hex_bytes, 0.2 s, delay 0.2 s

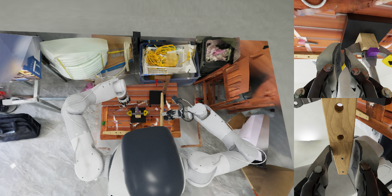R 114 1100 225, -90 44 0, 43 89 -13, 31. L -152 1206 334, 14 97 -20, 97 -9 24, 3. Camera 1325, 0 95 30, 100 0 0

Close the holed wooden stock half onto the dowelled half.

7F77769699307D1792E4F800800800800800800FAB
